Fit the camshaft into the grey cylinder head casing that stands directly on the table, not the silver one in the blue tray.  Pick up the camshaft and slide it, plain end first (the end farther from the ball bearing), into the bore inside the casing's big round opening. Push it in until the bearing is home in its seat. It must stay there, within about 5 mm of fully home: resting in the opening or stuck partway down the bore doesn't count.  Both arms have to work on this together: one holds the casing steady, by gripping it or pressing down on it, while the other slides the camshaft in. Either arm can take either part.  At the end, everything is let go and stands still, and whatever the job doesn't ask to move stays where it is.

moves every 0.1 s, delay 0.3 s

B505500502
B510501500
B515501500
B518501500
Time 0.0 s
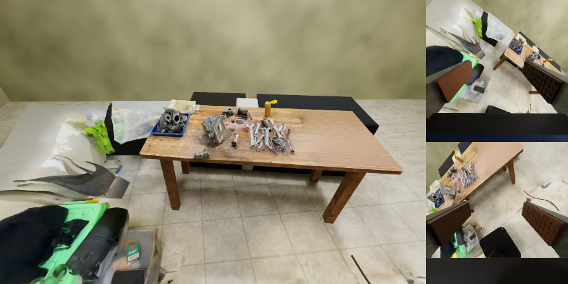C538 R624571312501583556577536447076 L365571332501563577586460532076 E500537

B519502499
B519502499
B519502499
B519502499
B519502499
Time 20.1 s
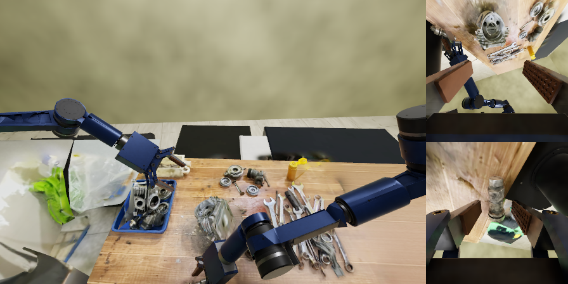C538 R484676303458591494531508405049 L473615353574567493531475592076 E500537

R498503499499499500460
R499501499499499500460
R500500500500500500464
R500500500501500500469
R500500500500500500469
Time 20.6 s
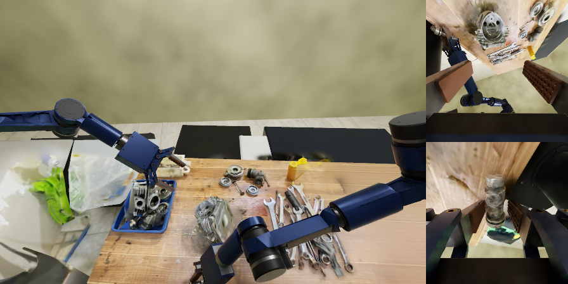C538 R482680302458590493532508406037 L473615353574567493531475592076 E500537

R500500500500500500469
R500489502
R500479502
R499466509499501503490
R501458517497503505490
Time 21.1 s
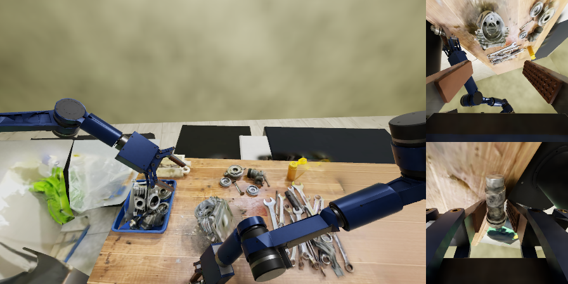C538 R482679302458590493532508406033 L473615353574567493531475592076 E500537

R502458526495505509490
R502461530494506512490
R505467534493507512490
R504470534492506513490
R504473534492506512472
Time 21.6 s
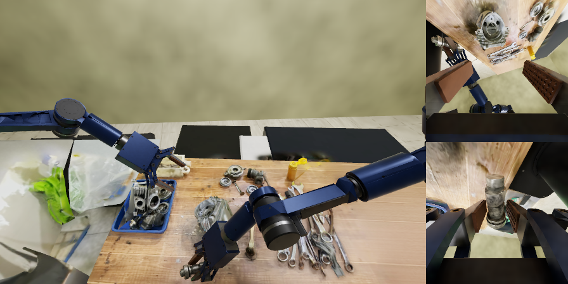C538 R481660309448585489527504404032 L473615353574567493531475592076 E500537

R504475534491506512472
R504476536491506512472
R504476536490506512490
R504475538489505512490
R503474539489505512490
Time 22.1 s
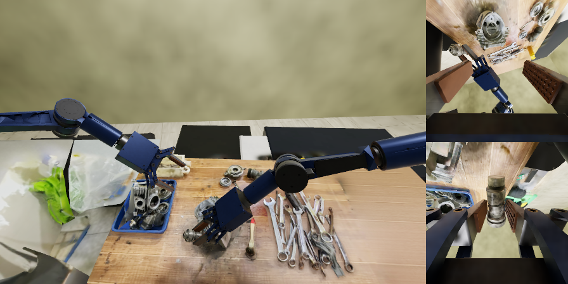C538 R483644326427567483517494402029 L473615353574567493531475592076 E500537

R503474541490505510490
R504474540491503509490
R503487523496501505490
R500499505
hold
